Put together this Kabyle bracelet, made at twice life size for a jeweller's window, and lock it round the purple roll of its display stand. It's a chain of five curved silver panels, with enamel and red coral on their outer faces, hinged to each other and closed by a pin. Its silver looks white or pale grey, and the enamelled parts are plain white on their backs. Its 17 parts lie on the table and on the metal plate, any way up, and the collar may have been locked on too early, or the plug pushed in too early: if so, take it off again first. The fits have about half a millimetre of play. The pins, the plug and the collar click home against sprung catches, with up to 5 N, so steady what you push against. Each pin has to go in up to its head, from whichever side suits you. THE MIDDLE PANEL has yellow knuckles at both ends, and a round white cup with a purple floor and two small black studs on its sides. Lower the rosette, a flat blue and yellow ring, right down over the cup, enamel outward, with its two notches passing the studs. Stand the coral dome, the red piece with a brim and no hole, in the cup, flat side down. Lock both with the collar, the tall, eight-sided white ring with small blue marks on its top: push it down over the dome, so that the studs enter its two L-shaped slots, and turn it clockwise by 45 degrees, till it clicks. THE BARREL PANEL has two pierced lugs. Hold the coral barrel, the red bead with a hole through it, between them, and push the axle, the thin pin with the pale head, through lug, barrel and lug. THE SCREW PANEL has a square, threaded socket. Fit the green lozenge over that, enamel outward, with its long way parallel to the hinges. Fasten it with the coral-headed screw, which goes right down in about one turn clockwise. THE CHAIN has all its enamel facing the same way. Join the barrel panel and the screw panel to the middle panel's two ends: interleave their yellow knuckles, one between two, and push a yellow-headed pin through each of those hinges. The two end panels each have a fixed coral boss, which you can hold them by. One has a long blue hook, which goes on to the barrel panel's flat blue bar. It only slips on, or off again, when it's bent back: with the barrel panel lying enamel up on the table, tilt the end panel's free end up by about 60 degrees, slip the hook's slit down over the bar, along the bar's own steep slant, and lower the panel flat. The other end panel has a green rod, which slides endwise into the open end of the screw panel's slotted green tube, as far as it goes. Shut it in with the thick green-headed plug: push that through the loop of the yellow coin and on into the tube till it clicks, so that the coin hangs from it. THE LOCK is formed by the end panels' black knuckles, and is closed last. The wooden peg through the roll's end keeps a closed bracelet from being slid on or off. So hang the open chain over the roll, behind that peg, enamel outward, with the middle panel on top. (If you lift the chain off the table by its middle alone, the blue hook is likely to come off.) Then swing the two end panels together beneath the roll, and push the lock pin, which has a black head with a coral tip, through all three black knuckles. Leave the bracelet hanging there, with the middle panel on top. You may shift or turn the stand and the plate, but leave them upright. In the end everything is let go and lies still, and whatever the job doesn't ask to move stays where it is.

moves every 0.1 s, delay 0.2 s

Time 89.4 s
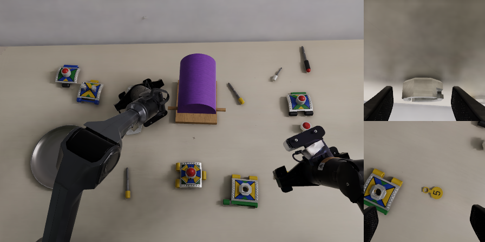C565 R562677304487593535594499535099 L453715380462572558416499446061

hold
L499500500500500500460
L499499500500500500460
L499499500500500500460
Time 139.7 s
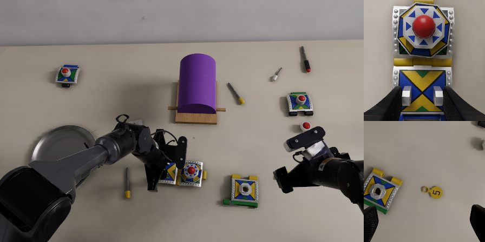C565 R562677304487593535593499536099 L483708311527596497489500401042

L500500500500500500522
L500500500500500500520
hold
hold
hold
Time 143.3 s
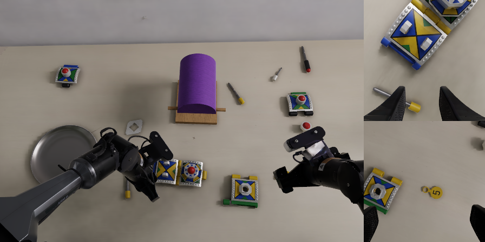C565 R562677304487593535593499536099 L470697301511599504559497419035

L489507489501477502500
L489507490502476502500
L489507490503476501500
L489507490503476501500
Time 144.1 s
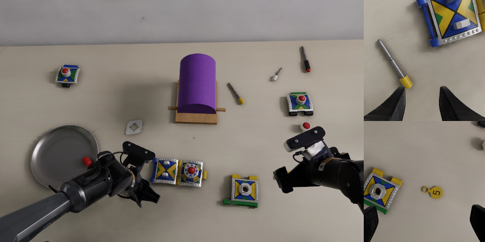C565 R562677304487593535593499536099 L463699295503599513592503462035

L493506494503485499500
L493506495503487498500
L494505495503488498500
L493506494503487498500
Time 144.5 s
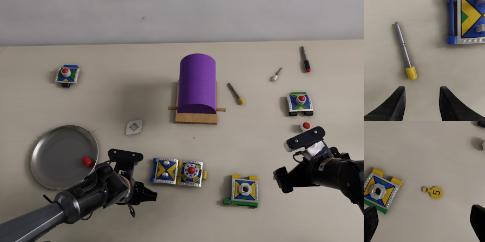C565 R562677304487593535593499536099 L460700294500599517598503482035

L493506493502486498500
L493506493503486498500
L493506493503486498500
L495505495502491499500
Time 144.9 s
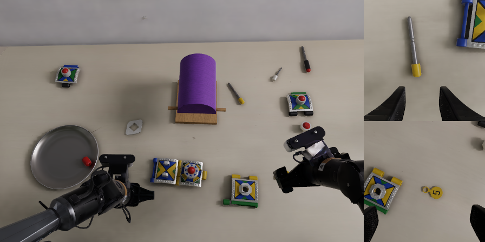C565 R562677304487593535593499536099 L458701292499598520600501499035

L498504497501496499500
L499504498
L500504498
L499504498
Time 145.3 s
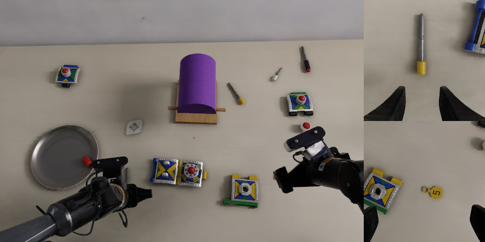C565 R562677304487593535593499536099 L457701292499598522600500509035

L499504498
L500503498
L500502499
hold
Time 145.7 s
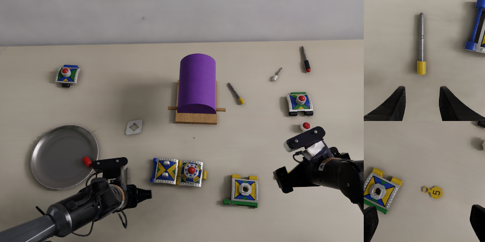C565 R562677304487593535593499536099 L457702291499598522600499508035

hold
hold
L500515503
L501529507500499500500
L501537509
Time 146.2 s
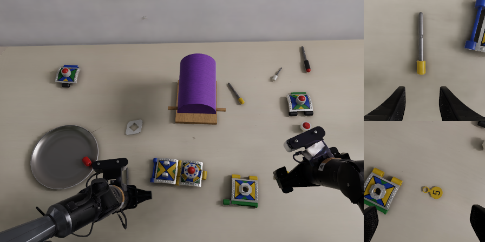C565 R562677304487593535593499536099 L457703291499597522600499507035

L501537509500497500500
L500528507
L499521505
L498512503
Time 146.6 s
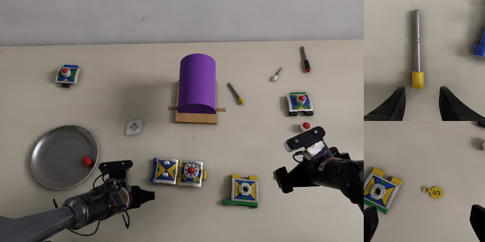C565 R562677304487593535593499536099 L458714294499597523600499507035

L498507502
L498504500
L497503500
L497503500499498501465
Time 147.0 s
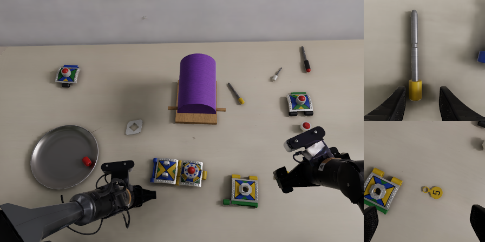C565 R562677304487593535593499536099 L458716295500597523600498507035

L497503499498498501465
L498502499499499501479
L499501500499499501487
L499501500499499501487
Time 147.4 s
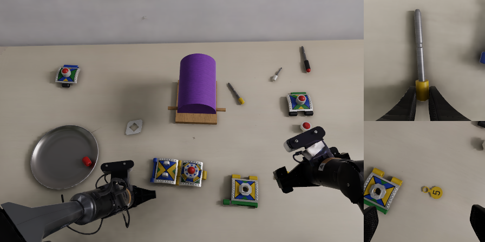C565 R562677304487593535593499536099 L457717295499597523600499508013

L499501499499499500487
L500490500
L500478500
L500468500
L502462502
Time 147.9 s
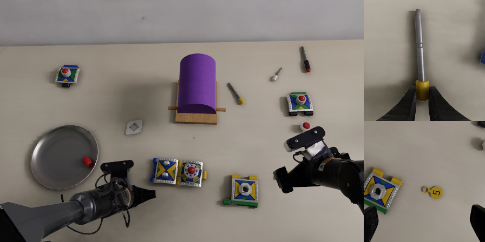C565 R562677304487593535593499536099 L457715294498598522600500508013

L503471502
L503483502
L503490502
L504492502
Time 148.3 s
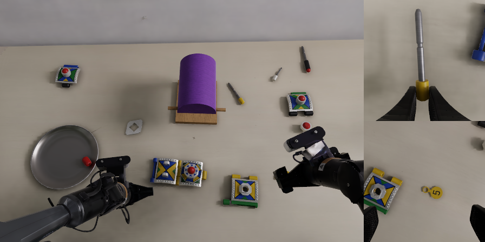C565 R562677304487593535593499536099 L456708294497598521600501508013

L505492503
L505492503
L504494502
L502497501
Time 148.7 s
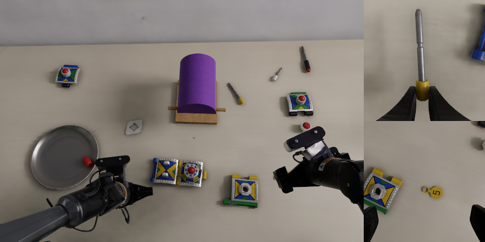C565 R562677304487593535593499536099 L457707294498598522600500509013

hold
hold
hold
R485496498500497503460 L503498500500501500490
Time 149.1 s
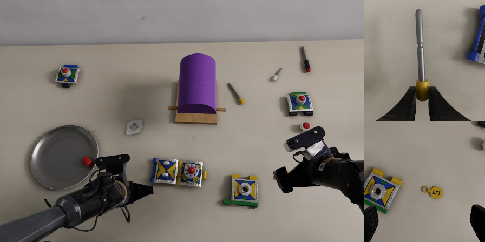C565 R562677304487593535593499536099 L457706295499597522600499509013

R470492496500495506460 L506497500501502500490
R459488494500493508460 L508496500
R467488496501495507460 L507497500
R465490498497500509460 L508496500500502501490
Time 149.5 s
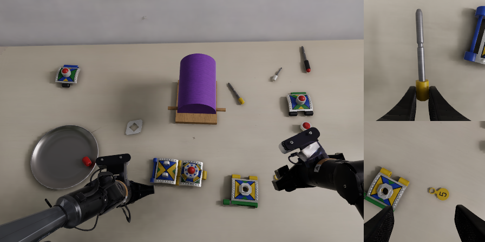C565 R556677303482592534591503540052 L458705295500597523600499508013

R461493498493504511465 L510495499500503501490
R464494499492505510481 L509496499
R469499502489509510500 L510497499500503501490
R473503504486512510500 L511496499
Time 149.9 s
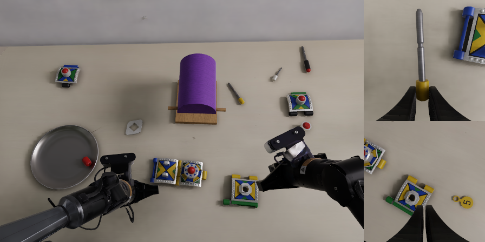C565 R545674302473591531591514539000 L461703295500597524600499505013

R474504506484516510500 L513496498500503501490
R475506507484517509500 L513497497500503501490
R477508508483517508500 L513499496500503501490
R478509508483517507500 L513500496500503502490
